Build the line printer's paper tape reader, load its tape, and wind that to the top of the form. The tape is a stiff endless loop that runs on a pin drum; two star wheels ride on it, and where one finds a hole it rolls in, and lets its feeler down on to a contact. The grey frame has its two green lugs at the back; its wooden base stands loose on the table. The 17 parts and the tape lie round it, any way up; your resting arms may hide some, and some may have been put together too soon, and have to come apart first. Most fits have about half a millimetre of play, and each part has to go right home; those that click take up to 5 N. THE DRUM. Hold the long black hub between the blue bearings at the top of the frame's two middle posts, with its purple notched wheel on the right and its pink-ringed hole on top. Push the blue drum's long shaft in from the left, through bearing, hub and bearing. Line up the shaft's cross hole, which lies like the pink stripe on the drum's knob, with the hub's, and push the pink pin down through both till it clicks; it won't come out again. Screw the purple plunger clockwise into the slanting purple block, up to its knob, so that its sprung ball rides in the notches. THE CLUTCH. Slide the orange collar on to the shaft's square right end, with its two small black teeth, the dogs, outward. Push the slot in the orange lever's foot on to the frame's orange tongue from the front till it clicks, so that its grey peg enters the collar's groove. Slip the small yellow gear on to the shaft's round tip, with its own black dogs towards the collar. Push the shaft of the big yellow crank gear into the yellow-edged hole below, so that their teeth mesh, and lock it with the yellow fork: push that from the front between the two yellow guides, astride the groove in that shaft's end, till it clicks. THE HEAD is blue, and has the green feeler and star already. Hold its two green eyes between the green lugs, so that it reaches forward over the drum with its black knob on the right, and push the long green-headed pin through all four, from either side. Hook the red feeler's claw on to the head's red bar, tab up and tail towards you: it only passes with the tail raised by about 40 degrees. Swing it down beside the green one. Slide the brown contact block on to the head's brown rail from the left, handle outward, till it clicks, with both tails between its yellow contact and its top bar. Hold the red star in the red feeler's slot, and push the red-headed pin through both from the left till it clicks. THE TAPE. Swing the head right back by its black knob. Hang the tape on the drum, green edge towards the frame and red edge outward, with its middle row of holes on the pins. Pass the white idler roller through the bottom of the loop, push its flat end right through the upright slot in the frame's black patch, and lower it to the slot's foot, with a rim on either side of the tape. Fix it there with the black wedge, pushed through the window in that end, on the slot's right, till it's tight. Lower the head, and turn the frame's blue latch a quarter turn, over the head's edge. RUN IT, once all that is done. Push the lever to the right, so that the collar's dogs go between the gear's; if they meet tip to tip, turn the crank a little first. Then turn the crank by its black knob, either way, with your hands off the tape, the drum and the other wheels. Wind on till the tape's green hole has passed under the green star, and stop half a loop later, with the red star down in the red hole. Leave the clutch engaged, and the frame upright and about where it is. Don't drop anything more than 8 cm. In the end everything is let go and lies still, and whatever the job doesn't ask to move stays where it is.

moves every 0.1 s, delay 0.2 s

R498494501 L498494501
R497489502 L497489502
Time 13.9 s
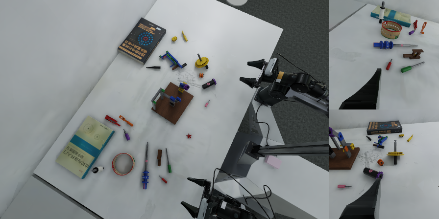C575 R597687346421540546552506585094 L520690212417543534529483594094

R474478515 L474478514
R467477520 L466477519
R442466535502500503500 L441466534502500503500
R434461540502499504500 L431461537503502504500
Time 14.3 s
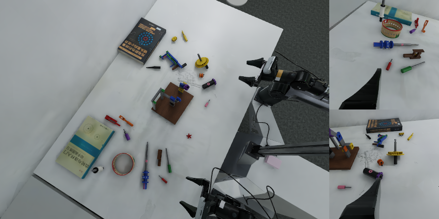C575 R590683350423544545553506585094 L513687216418547533528483594094

R449469531502499504500 L448468528503502504500
R473481517502499504500 L472480515502501504500
R492494506 L491493505
R497499502 L496498502
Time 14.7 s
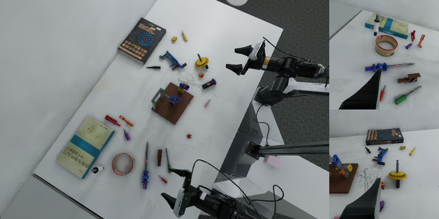C575 R576675358422541547553506584094 L499678224418545535530482594094

R498498502 L497497501
R497498502 L497496501
R498497502 L498496501
R499498501 L498497501
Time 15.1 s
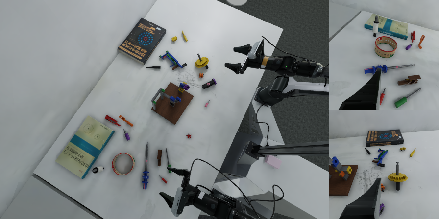C575 R576675359422541547553506585094 L499679224418545535531483594094

hold
hold
hold
hold
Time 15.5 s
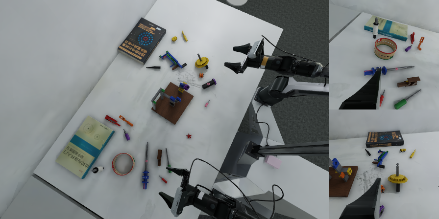C575 R576674359421540546553506585094 L498678224418544535531482594094

hold
R489494506
R478489513500498501500
R472501511501494487494
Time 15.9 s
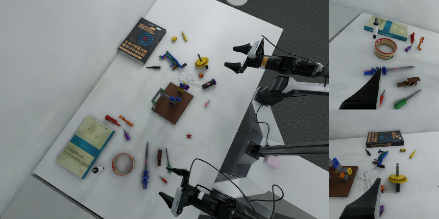C575 R575674360421541546553506585094 L498678224418544535531482594094

R470517505504492472494
R483519502502492474500
R492523500502492473490
R497519497499492480490
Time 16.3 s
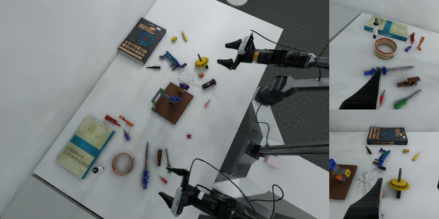C575 R565677363429556542546492588086 L498678224418544535531482594094

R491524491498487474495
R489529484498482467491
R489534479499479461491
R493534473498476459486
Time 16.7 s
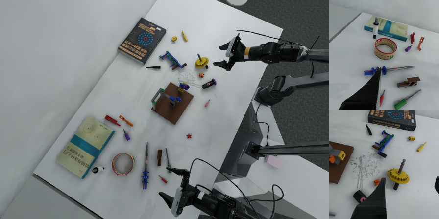C575 R561682362439572534533484593075 L498678224418544535531482594094

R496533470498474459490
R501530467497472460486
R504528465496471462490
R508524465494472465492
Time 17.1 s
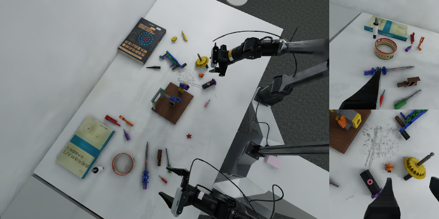C575 R557693353468593519498479598057 L498678224418544535531482594094

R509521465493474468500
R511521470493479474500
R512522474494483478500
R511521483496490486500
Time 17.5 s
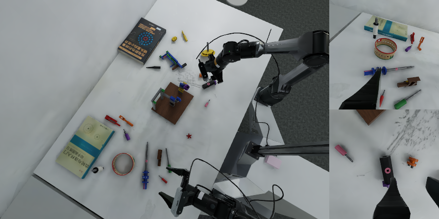C575 R557700343497600509464491593050 L498678224418544535531482594094

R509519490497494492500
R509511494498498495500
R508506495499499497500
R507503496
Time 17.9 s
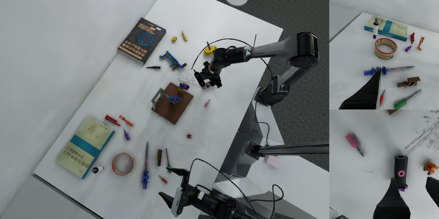C575 R559706340507600506456498590050 L498678224418544535531482594094

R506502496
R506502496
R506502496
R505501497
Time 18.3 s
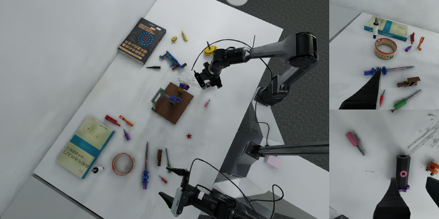C575 R559707340508600506455498590050 L498678224418544535531482594094

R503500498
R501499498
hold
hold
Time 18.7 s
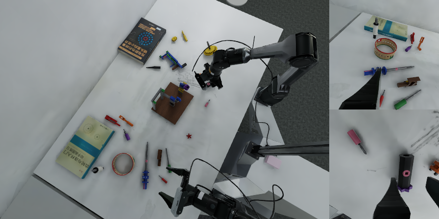C575 R560707339509599505455499589050 L498678224418544535531482594094

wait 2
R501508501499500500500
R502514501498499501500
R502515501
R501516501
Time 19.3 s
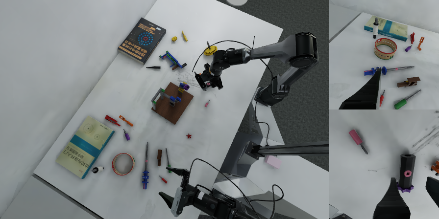C575 R561709338509600504455500589050 L498678224418544535531482594094

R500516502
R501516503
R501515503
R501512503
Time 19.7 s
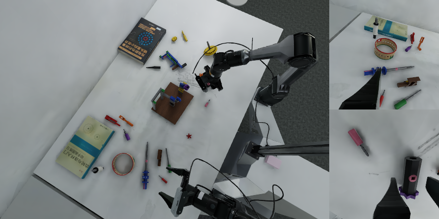C575 R561713338508600504454500589050 L498678224418544535531482594094

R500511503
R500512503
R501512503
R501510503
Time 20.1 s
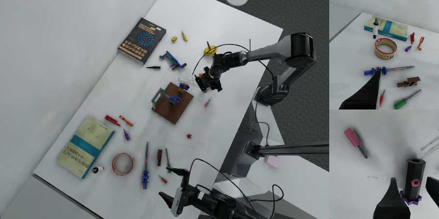C575 R561715338508600504454500589050 L498678224418544535531482594094

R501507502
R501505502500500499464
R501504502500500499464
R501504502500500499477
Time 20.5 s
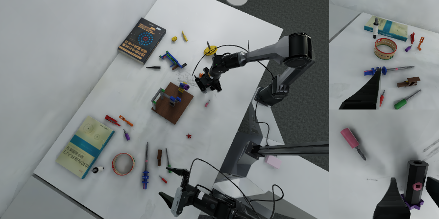C575 R561717338508600503454500589031 L498678224418544535531482594094

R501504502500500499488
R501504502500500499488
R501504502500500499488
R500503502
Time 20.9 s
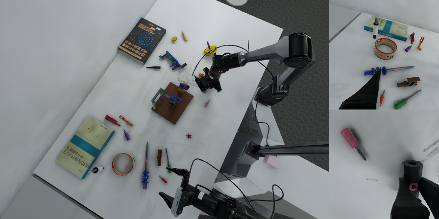C575 R561717339508600503454501589026 L498678224418544535530482594094

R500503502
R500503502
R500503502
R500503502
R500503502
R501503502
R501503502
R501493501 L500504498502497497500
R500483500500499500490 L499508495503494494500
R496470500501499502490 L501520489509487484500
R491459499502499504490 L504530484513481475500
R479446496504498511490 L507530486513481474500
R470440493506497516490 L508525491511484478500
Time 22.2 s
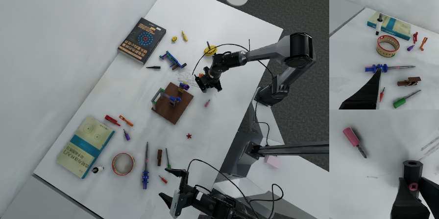C575 R559710339506600504454499589026 L498683221421554529514469594094

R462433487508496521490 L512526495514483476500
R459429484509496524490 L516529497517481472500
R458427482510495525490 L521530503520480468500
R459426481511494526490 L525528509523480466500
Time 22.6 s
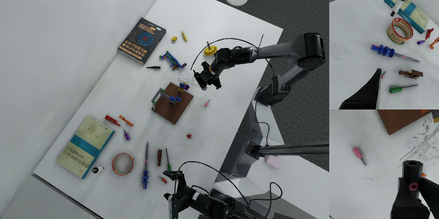C575 R547692335484598511452483586026 L501691219433570525485454587094

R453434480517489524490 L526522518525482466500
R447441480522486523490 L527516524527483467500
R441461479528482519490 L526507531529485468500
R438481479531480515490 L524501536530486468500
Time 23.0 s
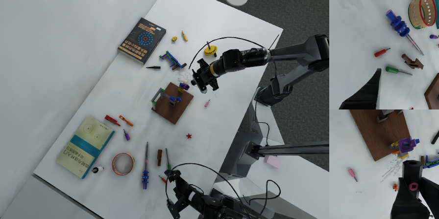C575 R534675329463590522449460576026 L507697223451581532453445569094

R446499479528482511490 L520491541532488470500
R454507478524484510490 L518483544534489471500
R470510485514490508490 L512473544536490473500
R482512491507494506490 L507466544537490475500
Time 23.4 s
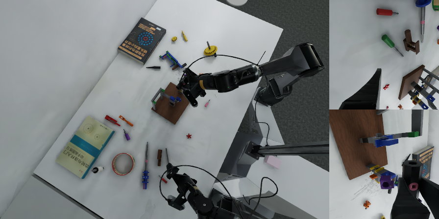C575 R516678322447575539440434545026 L512694236472577557423447535094

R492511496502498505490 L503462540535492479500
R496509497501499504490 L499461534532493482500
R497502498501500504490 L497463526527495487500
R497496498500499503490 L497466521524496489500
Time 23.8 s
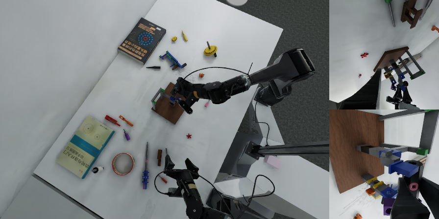C575 R513684321444572540440431540026 L511684247479559578410458508094

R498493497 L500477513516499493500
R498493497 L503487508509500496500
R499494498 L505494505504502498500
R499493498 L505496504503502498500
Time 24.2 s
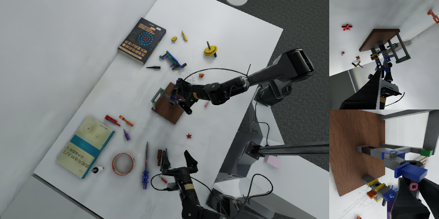C575 R513684321443572540440431540026 L509677251479548585407462498094

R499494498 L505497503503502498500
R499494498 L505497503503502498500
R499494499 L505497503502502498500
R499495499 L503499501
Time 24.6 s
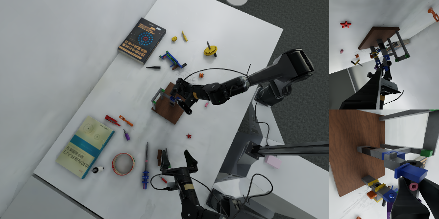C575 R513684320443572540440431540026 L510677251481547586407463499094

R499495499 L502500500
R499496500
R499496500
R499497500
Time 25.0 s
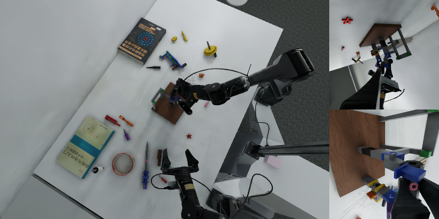C575 R513683320442572539441430540026 L510676252482546587407464499094

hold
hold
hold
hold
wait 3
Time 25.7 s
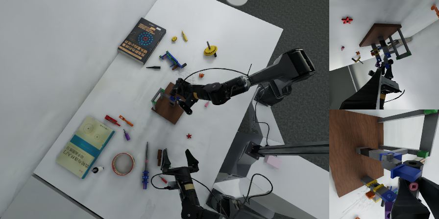C575 R513683320442571539441430540026 L510676252482546587407464499094

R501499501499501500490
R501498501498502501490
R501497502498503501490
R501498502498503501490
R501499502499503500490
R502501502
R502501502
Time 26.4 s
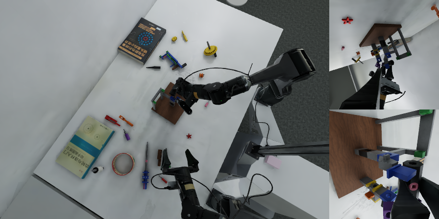C575 R512682320441571539443429542026 L510676252482546587407464499094

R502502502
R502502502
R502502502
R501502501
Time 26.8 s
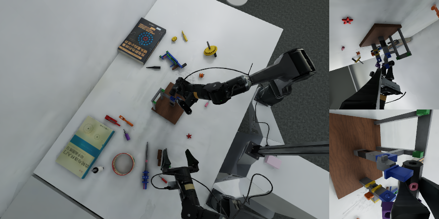C575 R512681320441571539443429542026 L510676252482546587407464499094

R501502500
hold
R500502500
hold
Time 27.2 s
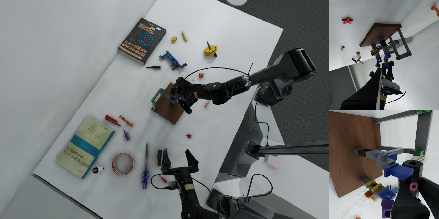C575 R512681320442571540443429543026 L510676252482546587407464499094

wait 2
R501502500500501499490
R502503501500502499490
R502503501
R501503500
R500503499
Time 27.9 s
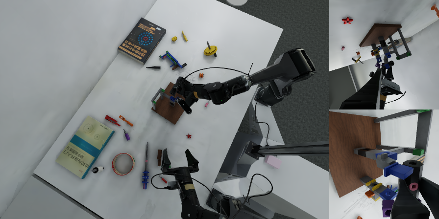C575 R513681321443571540444430544026 L510676252482546587407464499094

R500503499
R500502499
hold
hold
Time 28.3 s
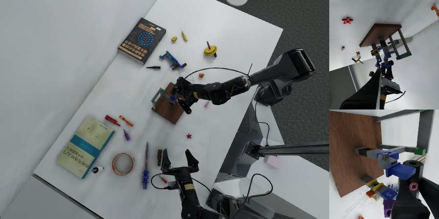C575 R513682320443571541444430544026 L510676252482546587407464499094

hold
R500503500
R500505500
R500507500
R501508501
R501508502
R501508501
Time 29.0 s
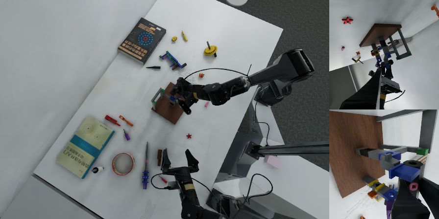C575 R513684321444572541444430545026 L510676252482546587407464499094

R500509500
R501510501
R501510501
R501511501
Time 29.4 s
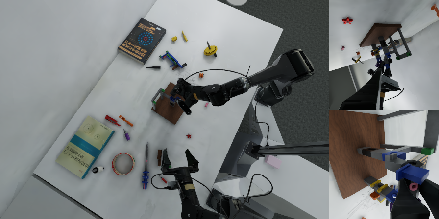C575 R513685320443572541444430545026 L510676252482546587407464499094

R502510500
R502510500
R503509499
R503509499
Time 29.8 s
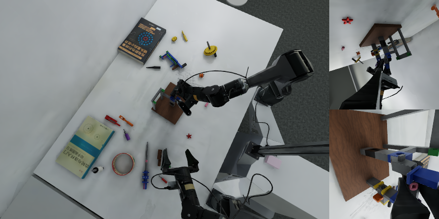C575 R514688320443572541444430545026 L510676252482546587407464499094

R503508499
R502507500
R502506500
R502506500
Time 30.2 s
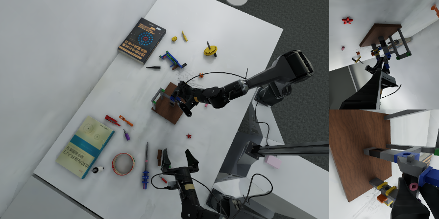C575 R515690319443572541444430545026 L510676252482546587407464499094

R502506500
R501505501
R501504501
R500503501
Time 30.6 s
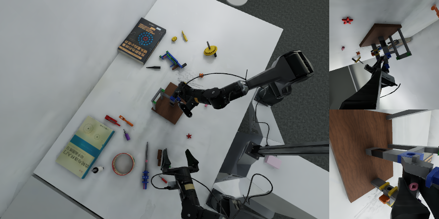C575 R515691319443572541444430545026 L510676252482546587407464499094

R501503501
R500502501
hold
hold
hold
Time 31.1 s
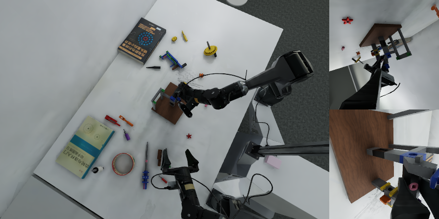C575 R515691319443571541444430544026 L510676252482546587407464499094

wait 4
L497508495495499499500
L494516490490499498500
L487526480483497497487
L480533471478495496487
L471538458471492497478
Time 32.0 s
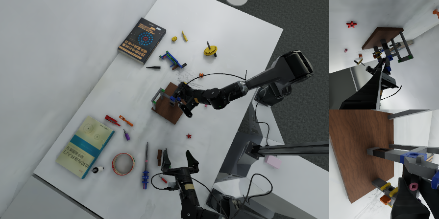C575 R515691319443571541444430544026 L509682248483556581405468503085

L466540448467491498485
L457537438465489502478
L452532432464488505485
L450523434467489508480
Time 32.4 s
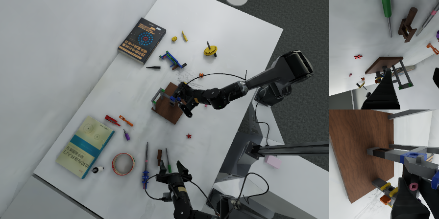C575 R515691319443571541444430544026 L501693235481578560404472506061

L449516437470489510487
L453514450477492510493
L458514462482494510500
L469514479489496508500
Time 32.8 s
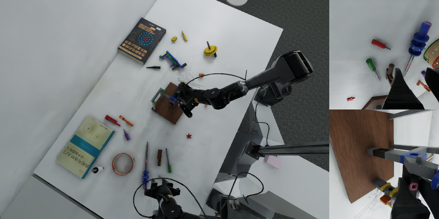C575 R515691319443571541444430544026 L488701216471591529405468506041

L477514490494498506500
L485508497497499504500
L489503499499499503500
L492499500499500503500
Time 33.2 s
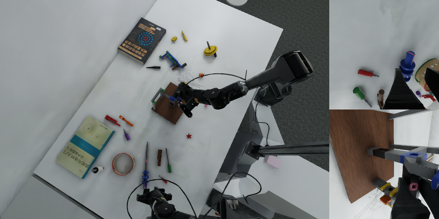C575 R515691319443571541444430544026 L481706210467592520406465506041

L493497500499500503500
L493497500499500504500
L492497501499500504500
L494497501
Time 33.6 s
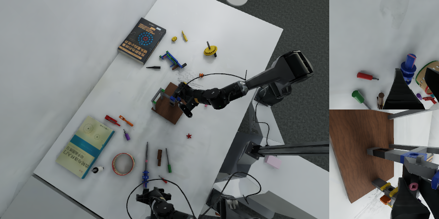C575 R515691319443571541444430544026 L480706210466592519407465506041

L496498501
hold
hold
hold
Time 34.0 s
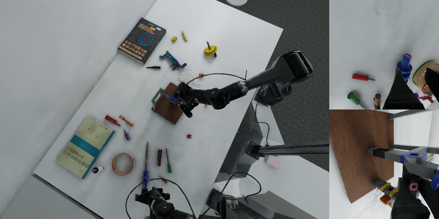C575 R515691319443571541444430544026 L479706211464591519407463506041

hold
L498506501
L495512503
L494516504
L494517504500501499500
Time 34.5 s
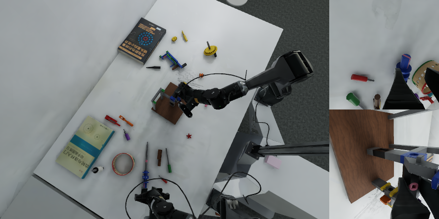C575 R515691319443571541444430544026 L478707211464592518407463506041

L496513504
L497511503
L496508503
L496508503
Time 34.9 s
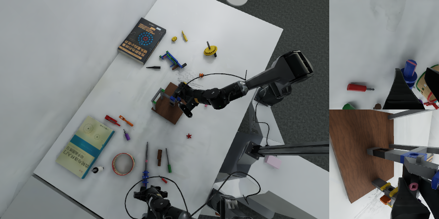C575 R515691319443571541444430544026 L477713212466592518407464507041

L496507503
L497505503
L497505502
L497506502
